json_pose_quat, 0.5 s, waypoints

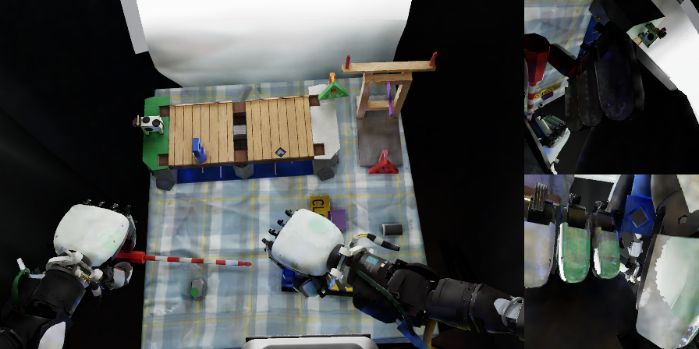R 320 6 59, -42 56 -71, -72 -68 -11, 19, tips 51 98 65, 57 57 70, 29 84 -6, 46 77 -14, 60 74 -27. L 341 271 94, -3 -41 -91, 100 -10 1, 18, tips 25 -92 77, 28 -52 82, 19 -76 9, 36 -75 -1, 51 -74 -12. Camera 165 -7 924, 36 6 -93, 1 -100 -6
{"right": {"position": [0.320, 0.006, 0.059], "rotation": [0.196, -0.857, 0.347, 0.326], "gripper": 0.019, "thumb": [0.051, 0.098, 0.065], "index": [0.057, 0.057, 0.070], "middle": [0.029, 0.084, -0.006], "ring": [0.046, 0.077, -0.014], "little": [0.060, 0.074, -0.027]}, "left": {"position": [0.341, 0.271, 0.094], "rotation": [0.142, 0.726, 0.656, -0.151], "gripper": 0.018, "thumb": [0.025, -0.092, 0.077], "index": [0.028, -0.052, 0.082], "middle": [0.019, -0.076, 0.009], "ring": [0.036, -0.075, -0.001], "little": [0.051, -0.074, -0.012]}}

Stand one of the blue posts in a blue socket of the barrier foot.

{"right": {"position": [0.320, 0.004, 0.058], "rotation": [0.195, -0.859, 0.347, 0.323], "gripper": 0.045, "thumb": [0.051, 0.108, 0.067], "index": [0.058, 0.048, 0.073]}, "left": {"gripper": 0.000}}
